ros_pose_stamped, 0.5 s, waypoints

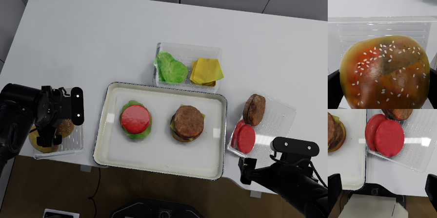R 230 -198 162, 39 15 -91, 3 -99 -15, 99. L 275 328 108, 9 19 -98, -96 -24 -13, 86. Camera 142 17 755, 30 5 -95, 15 -99 0
right_pose: {position: {x: 0.2303, y: -0.1975, z: 0.1625}, orientation: {x: -0.976, y: 0.003, z: -0.201, w: 0.078}}
right_gripper: {position: 0.0991}
left_pose: {position: {x: 0.2746, y: 0.3276, z: 0.1076}, orientation: {x: -0.788, y: 0.607, z: 0.023, w: 0.102}}
left_gripper: {position: 0.0863}

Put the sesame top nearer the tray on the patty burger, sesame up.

right_pose: {position: {x: 0.2302, y: -0.1977, z: 0.1624}, orientation: {x: -0.976, y: 0.004, z: -0.201, w: 0.079}}
right_gripper: {position: 0.0998}
left_pose: {position: {x: 0.2721, y: 0.3271, z: 0.1123}, orientation: {x: -0.789, y: 0.606, z: 0.015, w: 0.101}}
left_gripper: {position: 0.0844}
